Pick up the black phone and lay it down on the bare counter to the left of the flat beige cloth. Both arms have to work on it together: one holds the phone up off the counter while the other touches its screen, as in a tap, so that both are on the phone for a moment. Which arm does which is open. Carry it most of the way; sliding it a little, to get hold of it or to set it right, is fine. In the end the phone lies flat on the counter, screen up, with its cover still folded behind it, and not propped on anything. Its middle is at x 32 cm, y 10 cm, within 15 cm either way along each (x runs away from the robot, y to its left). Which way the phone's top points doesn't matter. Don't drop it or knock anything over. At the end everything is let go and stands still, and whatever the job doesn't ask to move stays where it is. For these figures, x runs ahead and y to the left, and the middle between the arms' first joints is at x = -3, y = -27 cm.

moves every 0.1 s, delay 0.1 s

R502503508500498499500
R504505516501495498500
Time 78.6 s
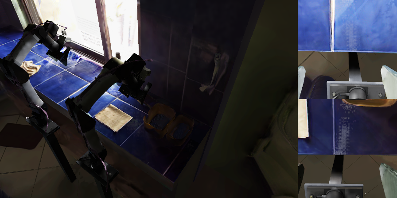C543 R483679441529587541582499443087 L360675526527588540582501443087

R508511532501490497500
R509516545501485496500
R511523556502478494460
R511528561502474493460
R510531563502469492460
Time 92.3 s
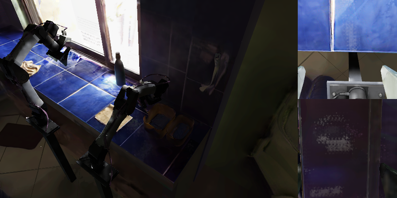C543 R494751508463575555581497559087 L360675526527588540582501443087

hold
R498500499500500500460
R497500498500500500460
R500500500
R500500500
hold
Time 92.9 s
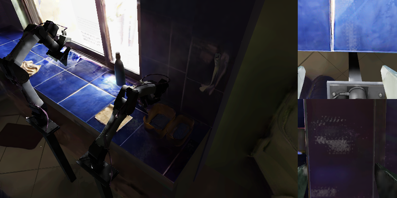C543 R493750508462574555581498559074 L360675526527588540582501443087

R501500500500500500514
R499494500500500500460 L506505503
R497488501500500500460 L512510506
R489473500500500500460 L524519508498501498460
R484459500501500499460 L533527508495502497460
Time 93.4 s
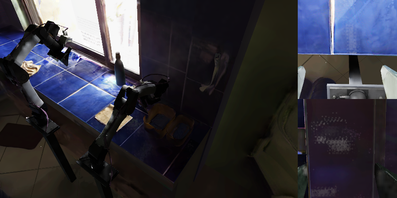C543 R493750508462574555581498559074 L362677527528587540581501442079

R466444499501501499460 L539532505487507492460
R449429501502502499490 L542534501480512487460
R432424502504504499490 L545531497477516481460
R427425504506506499490 L546527493476519478480
R424438499504509500490 L545523491476520477500
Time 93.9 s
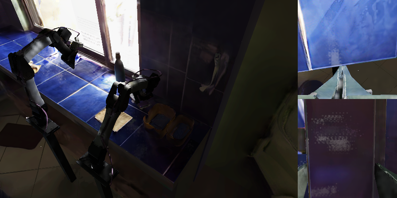C543 R478739507463577552581499558074 L376689530541589520574480435000

R424451496502512501490 L545521489476520475500
R423462494500513502490 L545519488476520474500
R423467494500514502490 L544516487476520474500
R425470497500515502490 L545516484476520473500
R426471498501515501490 L547514485478520472500
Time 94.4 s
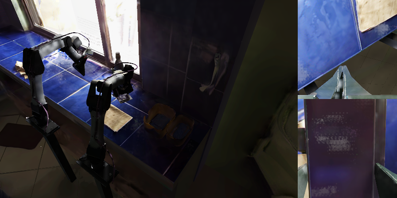C543 R447728508469577555586498551074 L391702527561576479550442435000

R435474500502515501490 L547510484483516474500
R444477501502515501490 L547509482487514477500
R461478501503514501490 L540504483493509483500
R472478502504512500490 L532504485496504488500
R483478502505510500490 L521502487496501493500
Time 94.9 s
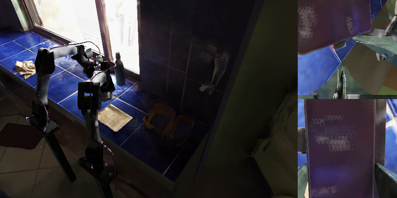C543 R422727510475579555591500542074 L407712522570556455523423441000

R488478502505507500490 L512500487494500497500
R493478501505505500490 L508495491496500497500
R496478501506504500490 L506494493497500497500
R497478502506502500490 L504493494497500497500
R497478501506502500490 L504493495497500497500
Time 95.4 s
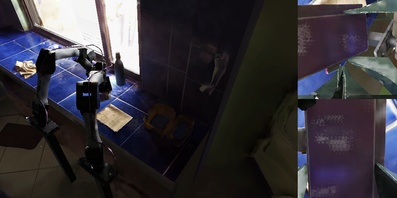C543 R419728510479580556593500536074 L410714520570554453522421443000

R496478501506501500490 L504493495498500497500
R496478501506501500490 L504493495498500497500
R497478501506501500490 L503494495498500497500
R498481501505500500490 L502494497
R500489500503500500490 L501495499
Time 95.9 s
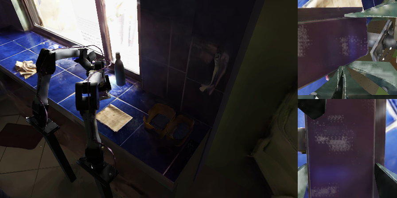C543 R418724511480578559594498535074 L411714519571551452521419445000

R500498500 L500495500
R500502500 L500496500
R500502500 L500497500
R500502500
R500502500
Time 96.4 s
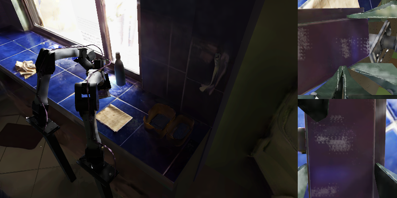C543 R418721511480577561594497535074 L411712519572550452520419445000

R500502500
R500502500
R500502500
R500502500
R500502500
R500502500
R500502500
R500502500
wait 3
L503504499
L506507499
L507512497
L506515495
L502515496497500502500
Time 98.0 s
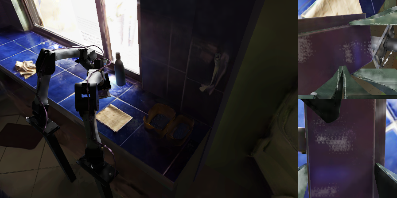C543 R418721511480577561594497535074 L414714519573550453518420443000

L499513497497499502500
L499513499497499502500
L498513498497499502500
L498510499
L498508498498500502500
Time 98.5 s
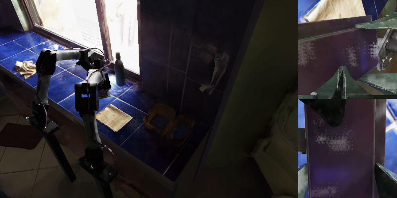C543 R418721511480577561594497535074 L414717519573550453518420443000

L498507499
L498507499
L498507499
L498507499
L498507499
L498506499
L498506499
L499506500
L499505500
L499505500
L500504501
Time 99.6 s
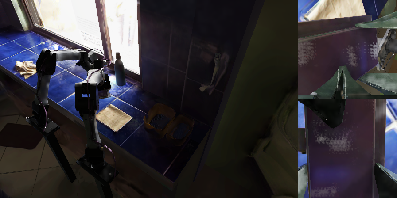C543 R418722511480577560594498535074 L414718518573550453519419444000

L500504501
R500498500 L500503501
R500497500
R500497500
R500497501
R500497501 L492495506
R500496501 L485490511
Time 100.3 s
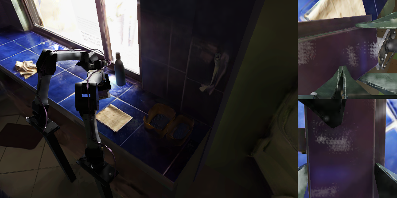C543 R418723510479578560594498535074 L414718518572550452520419445000

R501497501 L471484524504499499500
R502497501 L460478538510497497500
R498499503 L450475548519494497500
R494502505499501500490 L445476551526492498500
R485503511 L439477547530491500500
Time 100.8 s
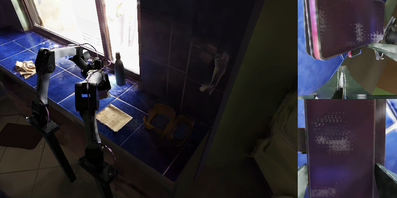C543 R418723511479577560594498535074 L398716527571555456527421446000

R476503518 L435470544533490501500
R465504525 L433468540534489503540
R459506529 L432473537533489505540
R452509532 L430479535532488506540
R447511535 L429481534531488506540
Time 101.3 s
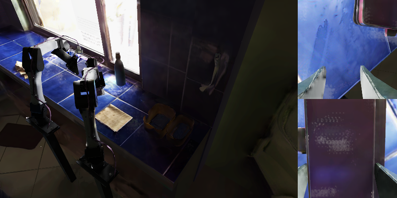C543 R405723519478577560593498537074 L371710546573568491541446426042

R446515534 L428481531530487506540
R446518534500503500490 L429480529530488506523
R448525532500504500490 L429480526529489506506
R450529531500504499490 L429480525528489506500
R460535525499504499490 L436481520524491505500
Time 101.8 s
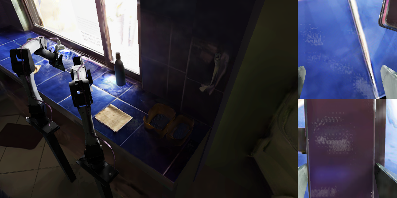C543 R381730533476577560592499538074 L340709560564570531560479423086

R468538520499504499490 L444481516520493504500
R482536513499504499490 L461481511515497502500
R490533509500504499490 L473481509511500500500
R495526507501503499490 L488481507508502499500
R497523504 L496482507507502498500
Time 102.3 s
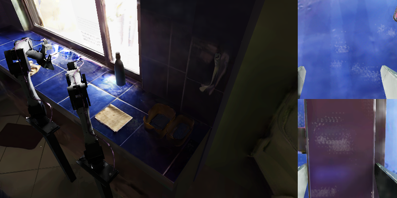C543 R370743540477577560593499537074 L319709564557568547567495426086

R500527498498502498490 L501481506507502498500
R501532494496501497490 L502481506507501498500
R501531493495501497490 L501481505506500498500
R501526495496501497490 L501481505506500497500
R500523495496501497490 L501483504505500498500
